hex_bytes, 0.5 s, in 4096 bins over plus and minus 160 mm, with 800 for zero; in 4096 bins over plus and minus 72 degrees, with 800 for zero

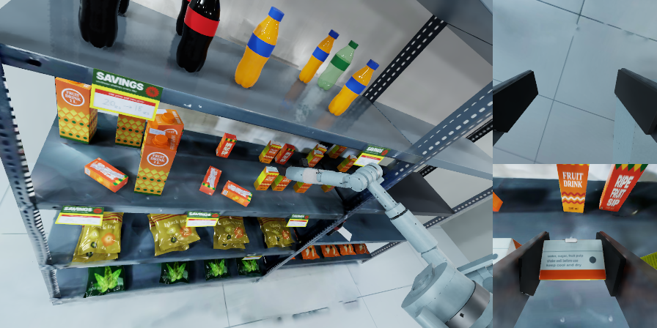R 423 522 642, -21 71 67, 96 0 29, 48. L -355 974 -267, -16 97 18, 82 3 57, 88. Base. Head -42 52. Camera 614, 30 62 72, 90 -43 0

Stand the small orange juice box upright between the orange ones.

8088038347FE7F07FE82C800800800800800800038800800800800800
